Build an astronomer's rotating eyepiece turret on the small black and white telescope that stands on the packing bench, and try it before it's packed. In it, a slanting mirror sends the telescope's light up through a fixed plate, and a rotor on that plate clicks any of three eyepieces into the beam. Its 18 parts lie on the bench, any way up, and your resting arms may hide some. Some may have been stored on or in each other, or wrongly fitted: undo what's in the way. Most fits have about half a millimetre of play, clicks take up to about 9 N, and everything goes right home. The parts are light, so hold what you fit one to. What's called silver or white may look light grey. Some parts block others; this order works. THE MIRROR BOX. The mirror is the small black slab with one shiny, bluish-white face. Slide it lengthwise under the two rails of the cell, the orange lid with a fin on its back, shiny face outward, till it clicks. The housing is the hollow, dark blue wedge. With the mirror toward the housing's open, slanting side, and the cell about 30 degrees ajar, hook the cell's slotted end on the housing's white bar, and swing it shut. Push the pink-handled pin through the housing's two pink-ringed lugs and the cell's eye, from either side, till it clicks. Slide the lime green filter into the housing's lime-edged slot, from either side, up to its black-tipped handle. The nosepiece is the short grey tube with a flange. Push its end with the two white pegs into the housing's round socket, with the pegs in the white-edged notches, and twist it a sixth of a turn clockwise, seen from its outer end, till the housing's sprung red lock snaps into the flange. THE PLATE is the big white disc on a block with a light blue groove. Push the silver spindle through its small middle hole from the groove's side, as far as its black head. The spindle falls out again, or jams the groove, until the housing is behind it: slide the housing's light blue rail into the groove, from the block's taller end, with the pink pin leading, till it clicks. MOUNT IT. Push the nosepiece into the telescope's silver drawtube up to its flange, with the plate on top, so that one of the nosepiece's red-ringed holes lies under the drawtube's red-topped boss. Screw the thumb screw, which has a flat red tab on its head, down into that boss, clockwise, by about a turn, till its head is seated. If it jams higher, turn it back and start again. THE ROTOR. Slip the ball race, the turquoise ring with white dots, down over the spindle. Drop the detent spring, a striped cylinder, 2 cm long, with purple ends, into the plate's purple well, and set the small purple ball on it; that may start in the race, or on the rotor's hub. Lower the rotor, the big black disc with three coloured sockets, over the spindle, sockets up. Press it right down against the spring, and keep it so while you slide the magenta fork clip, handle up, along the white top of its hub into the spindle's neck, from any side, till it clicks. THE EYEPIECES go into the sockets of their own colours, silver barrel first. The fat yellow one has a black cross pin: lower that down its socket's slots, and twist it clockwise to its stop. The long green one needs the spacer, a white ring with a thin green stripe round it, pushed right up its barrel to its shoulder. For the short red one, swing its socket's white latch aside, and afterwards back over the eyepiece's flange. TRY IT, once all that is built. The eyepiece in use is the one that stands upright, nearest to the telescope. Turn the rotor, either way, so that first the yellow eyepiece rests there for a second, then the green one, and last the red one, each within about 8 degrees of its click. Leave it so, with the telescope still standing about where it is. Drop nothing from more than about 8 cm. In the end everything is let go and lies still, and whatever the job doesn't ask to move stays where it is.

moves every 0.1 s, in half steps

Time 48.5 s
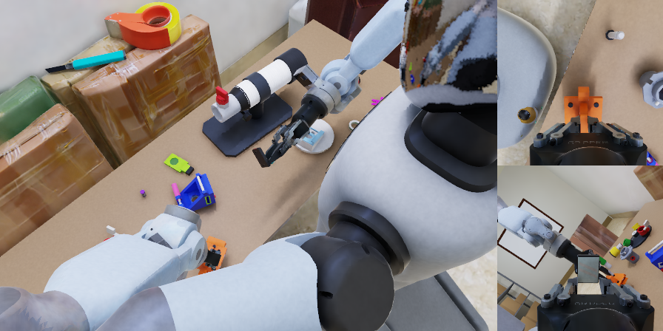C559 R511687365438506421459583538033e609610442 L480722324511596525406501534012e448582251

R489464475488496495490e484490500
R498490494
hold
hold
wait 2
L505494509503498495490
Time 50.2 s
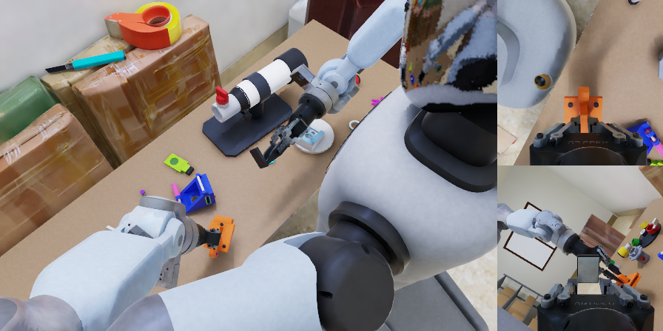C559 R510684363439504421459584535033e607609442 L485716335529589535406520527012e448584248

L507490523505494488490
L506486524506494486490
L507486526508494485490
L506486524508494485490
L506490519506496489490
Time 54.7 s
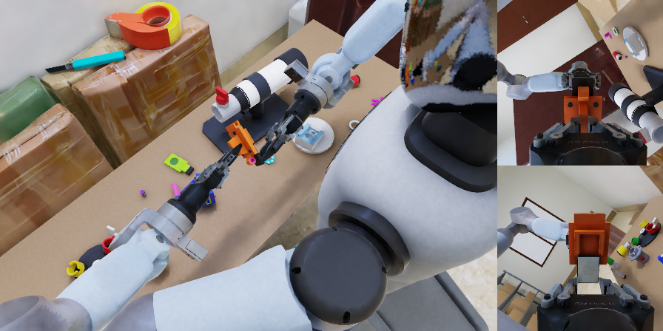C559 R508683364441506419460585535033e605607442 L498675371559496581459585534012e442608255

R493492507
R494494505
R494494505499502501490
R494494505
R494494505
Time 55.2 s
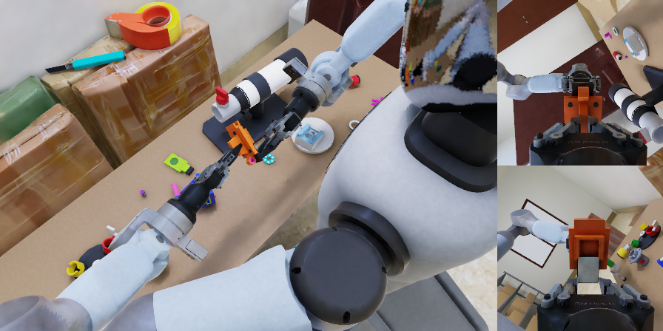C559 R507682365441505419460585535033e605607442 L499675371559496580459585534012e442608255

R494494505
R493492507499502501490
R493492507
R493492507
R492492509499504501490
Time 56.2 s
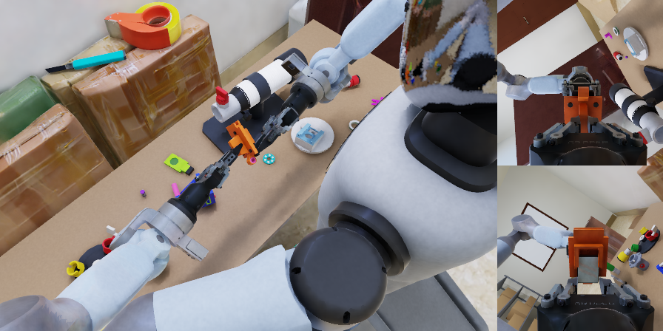C559 R505680368440504420460585534033e606606442 L499675371559496580459584535012e442608255

R491492511
R492494509500502503490
R493494507
R495494507
R495494507
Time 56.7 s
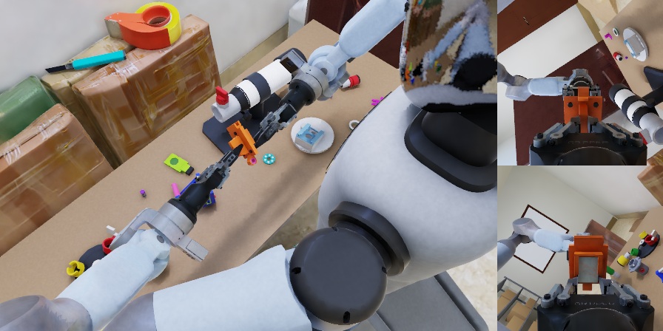C559 R504679369439503421460585535033e606606442 L499675371560496580459585535012e442608255

R494492508
R491492511
R489490512
R489490515
R488488516
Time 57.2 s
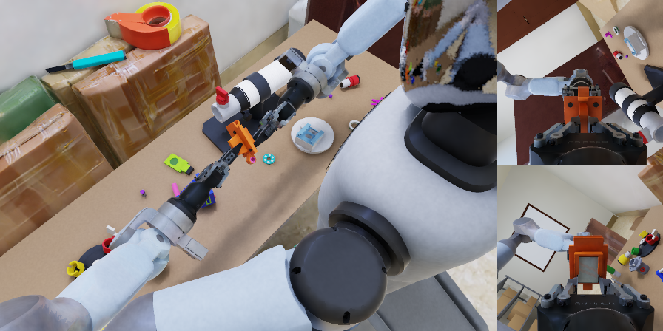C559 R504678370440504420460585534033e605605442 L499675371559495581459584535012e442608255

R486488518 L503504497
R485486519 L502504496
R486488518 L503506495
R485490516503504503490 L503506495
R486490515503504503490 L503508495
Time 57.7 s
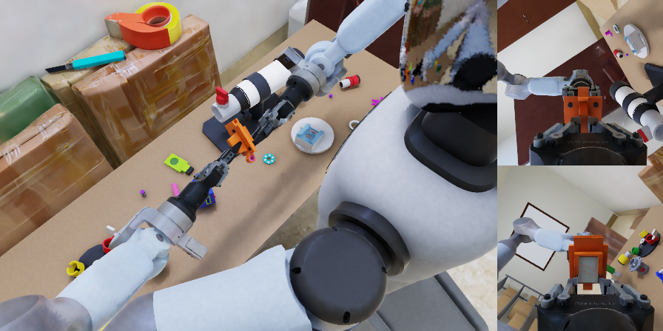C559 R503678370441504420460585534033e605605442 L498674372559495581459584535012e442608255

R486490515501504504490 L505508493
R489490515 L506508492
R489490515 L506508492
R488492513 L505508493
R488492513 L505508493
R491494511 L505508493
R491496508 L505508493
R494498505 L506508492
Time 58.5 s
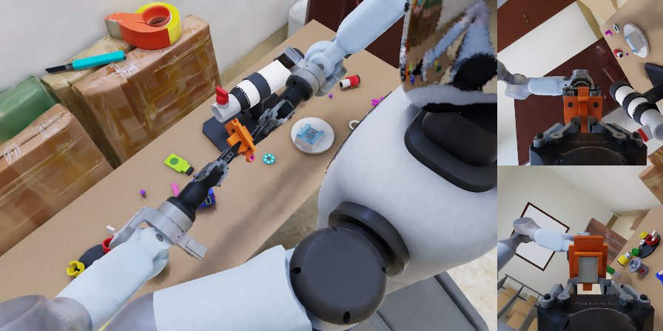C559 R503678370440504420459585534033e605605442 L498674372559495581459584535012e442608255

R494500502 L506508492
R494498502 L506508495
R494496505501504501514 L506506495
R494496505501504501506 L506506495
R494496505 L506504495
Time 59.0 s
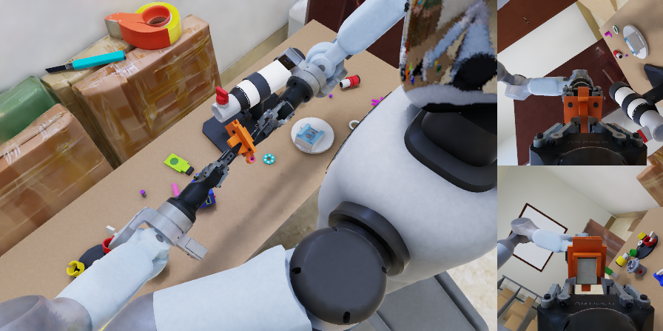C559 R503678370439505421460584536039e605605442 L498675372559495581459584535012e442608255

R497494503 L504504496
R497494503 L504504496
R497494503 L504504496
R497496503 L504506496
R496496504 L504506496
R497496503 L504506496
R497496503 L504506496
R497496503 L504506496
R497496503 L504506496
R497496503 L504506496
R497496503 L504506496
R503496513 L504506496
R511494522 L504506496
R515498529 L504506496
R511502525 L503504497
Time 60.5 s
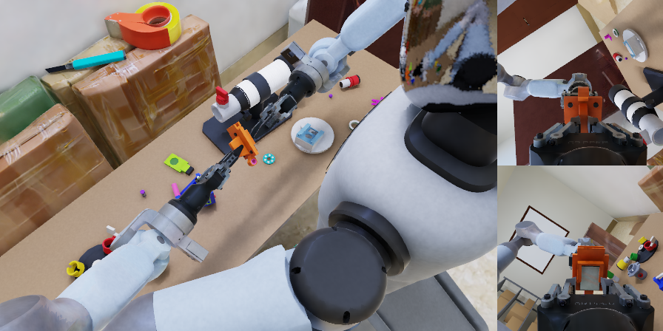C559 R504676374438503421458584536039e608604442 L499676371560496580459585534012e442608255

R508520515510500496500 L487500498500498503490
R502530514520498496500 L478502493500498506490
R499528514521498497500 L474502491498496507490
R494528505520500496535 L472504493498496507490
R490530495520500496535 L471504491498496507490
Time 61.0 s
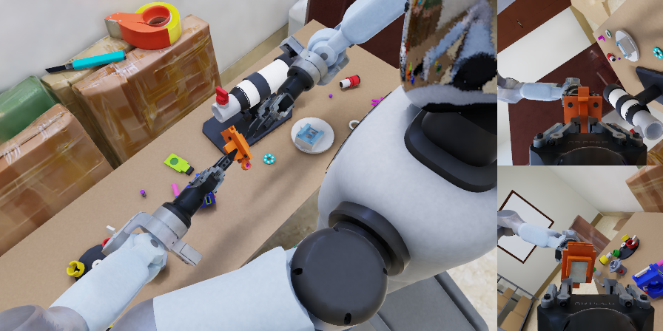C559 R502681378438517423460578549057e608601442 L495677369559500581455583532012e443607252

R489528488521498497526 L468504491498496507490
R492524491519498497508 L471504494500496506490
R492524491517498498500 L472504493500496506490
R489528491519498497500 L471504491498496507490
R489530491521500497500 L467504489498494507490
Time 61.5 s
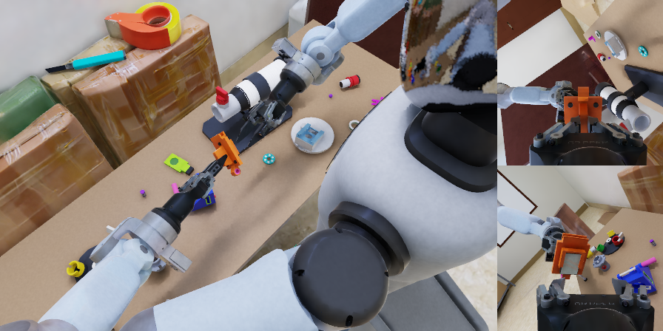C559 R498686377439529427461569560073e605598441 L490679366557504582451582530012e444606248

R492524491517500498500 L472502493500496506490
R494524490516498497500 L472504493500496506490
R492528491520498496500 L471504491498496507490
R491528492523498499500 L467506489498494507490
R495524491517498498500 L472502493500496506490
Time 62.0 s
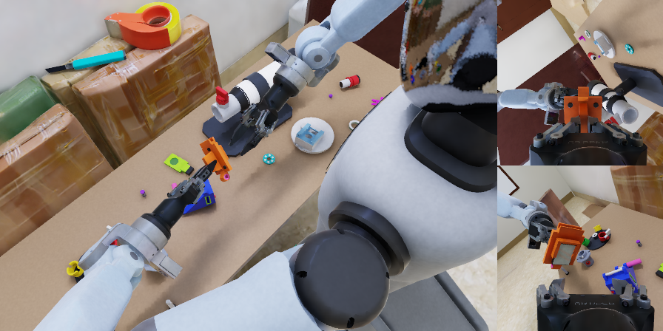C559 R494692376438543434461557573073e601594441 L484681364554509583446580527012e446605243

R495524491516498497500 L472504493498496507490
R493528493521500497500 L469504490498496507490
R492530491523498499500 L467504489498494507490
R498522491516498500500 L472502493500496506490
R496524496517498498500 L472502493500496506490
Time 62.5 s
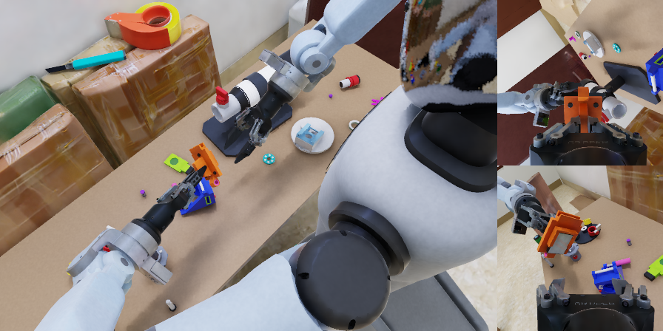C559 R490697375438553442461544581073e596591440 L479682361552513584441577524012e448604240

R493528495520500498500 L471504491498496507490
R492528491523498499500 L467506489498494507490
R498520491516498500500 L475502493500496506490
R496520493516498500500 L474504491500496506490
R495526497521500500500 L469504490498496507490
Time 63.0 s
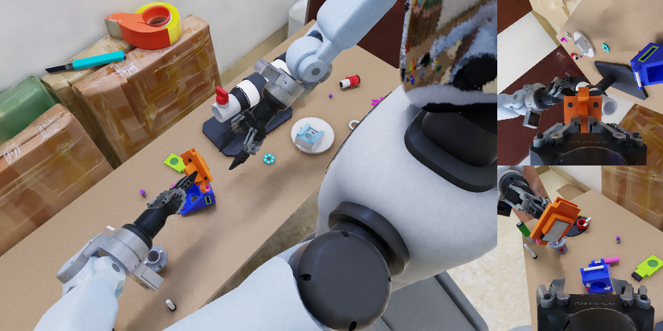C559 R487702375438562452462529588073e589589439 L473684359549517585437575521012e450604236

R493526493523498501500 L465506488498494507490
R496518493516498500500 L472500493500496506490
R496518493514498498500 L475502493500496506490
R496520496517498501500 L473502494498496507490
R498520494517498501500 L475504493497496505490
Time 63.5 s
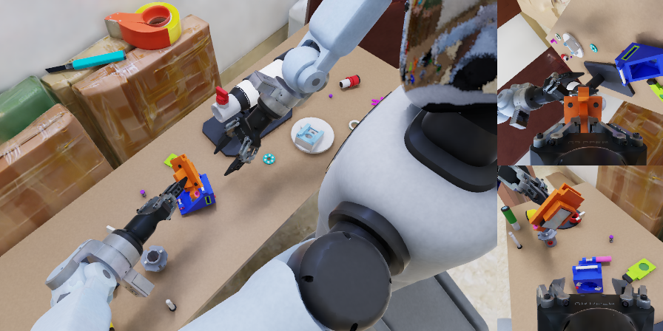C559 R484706375437568462461514591073e582587438 L468686356546522586433572518012e452604233

R500520494514500501500 L476500494500496506490
R502520493513498499500 L478500493501496504490
R501520492507498499500 L480500496
R499518493504498499500 L483500496500498503490
R500518497504500499500 L486500496
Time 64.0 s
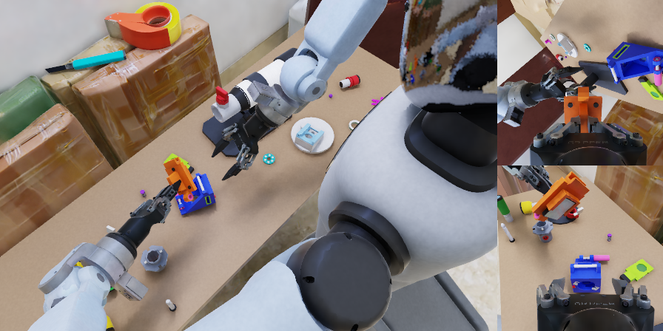C559 R483709374436570467461507592073e577588437 L465687355545524586431570516012e453604232

R499516499506500500500 L486498499500496503490
R500516497 L487498498
R499516496504500499500 L490498498
R497514500 L490498498
R500514497504498499500 L487498498500498503490
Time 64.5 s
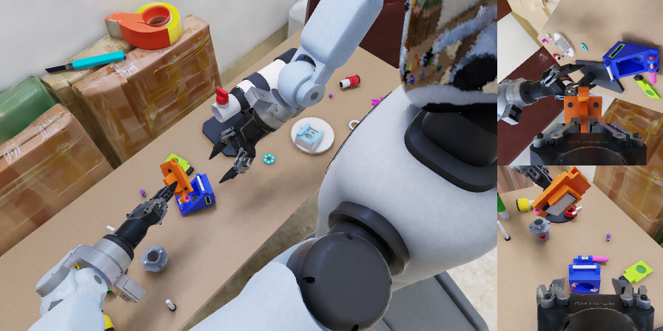C559 R481711374436570470461504592073e573589436 L463687354543525587430569515012e454604231

R500516500 L490500498
R500516497504500499500 L490498498
R500516500 L490498498501498501490
R500516497504498499500 L487498498
R499516499 L487498498500498503490
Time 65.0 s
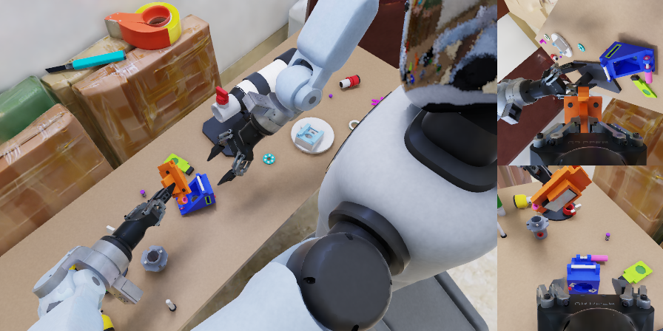C559 R479713373435571471460501592073e571590436 L461688354542526587429569514012e454604230

R499514499504500499500 L487498498
R503512500 L492496499
R504508499 L494498500
R507508499 L494496500
R507508499 L494496500
R507508499 L494496500
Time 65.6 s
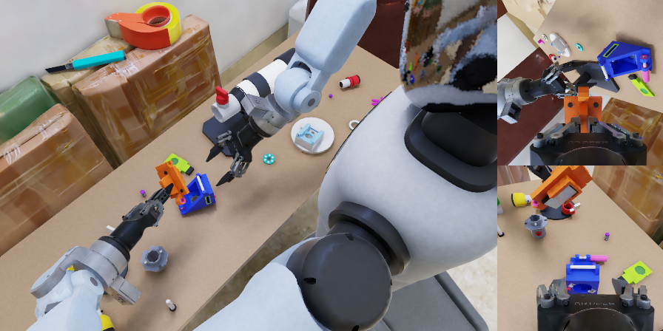C559 R479714373435571473461500592073e569591435 L461688354542526587428568514012e454604229

R506506500
R504504499
R503504500
hold
hold
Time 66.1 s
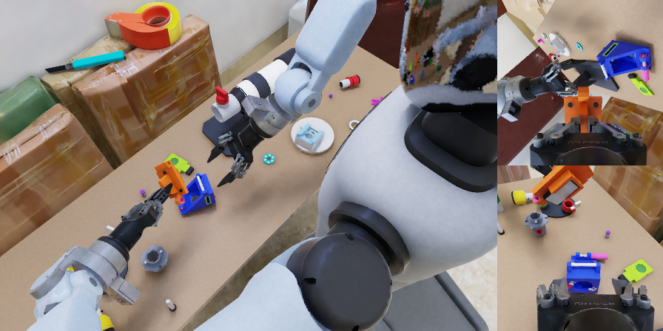C559 R479715373436572473461500592073e569591436 L460687353542526587428568514012e455605229

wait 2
R492514488
R483528475500502497500
R476530476
R472524487
R472524495
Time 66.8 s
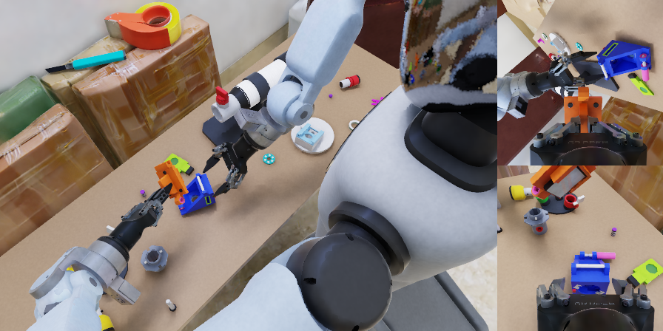C559 R476721369437573473461501592073e562597434 L460687353542526587428568514012e455605229

R471524494
R480514496
R482512497
R480512496
R482512495e496526501
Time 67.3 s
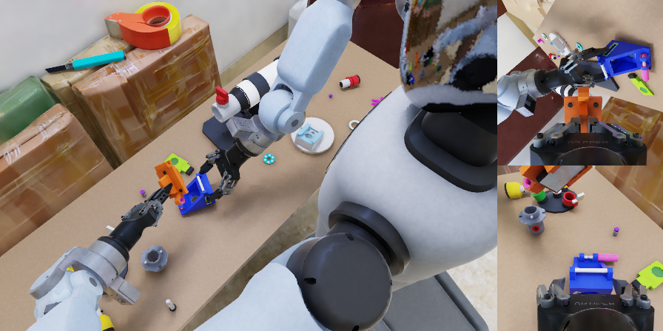C559 R471726367437573473461500592073e558601432 L460687353542526587428568514012e455605229

R487506498e504522504
R489506499
R487506501
R489506499
R489504499
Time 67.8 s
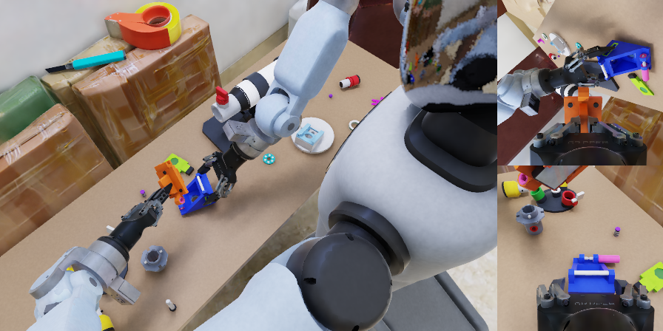C559 R470728367437573473461500592073e558605432 L460687353542526587428568514012e455605229

R489504499e505520503
R489506496e507522505
R492506499
R493500501500502500460
R494498502501500501460
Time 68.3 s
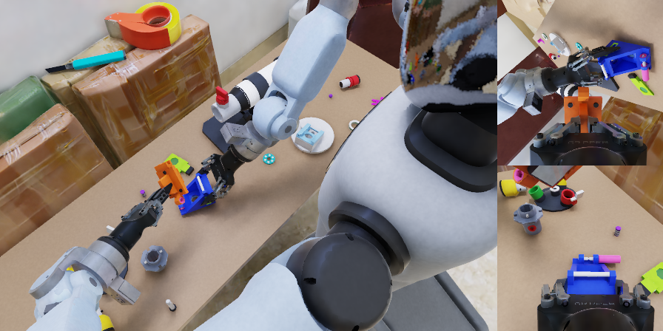C559 R468729366437573473461500592062e558608433 L460687353542526587428568514012e455605229

R494496500501500501460
R496498501500500500460
R497498500500500500460
R496498501500500500460
R497498503
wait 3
R500492500 L496500501498510513490
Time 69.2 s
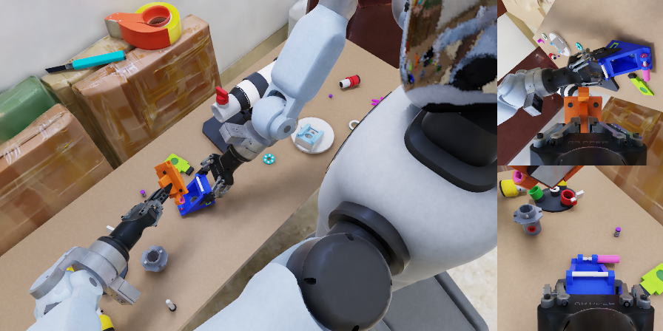C559 R468729366437573473461500592060e558608432 L460687353542526587428568514012e455605229

R500484500 L493500501493520525490
R499480499 L487496506492524531490
R501480499 L485492510494526529490
R501478499e515496508 L487494506494526529490
R501478499e518496508 L487496506492526531490
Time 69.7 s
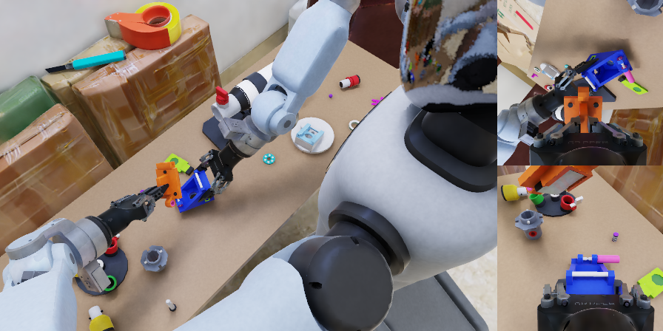C559 R468724367437573474461500592060e560605433 L458688353551544574417549527012e452599234

R499474496498500504490 L488496505494522527490
R499470496 L490494506494520524490
R497470497498500504490 L491496505494516521490
R493470495498500510490 L490494506494520524490
R491474492498500513490 L491496505494524527490
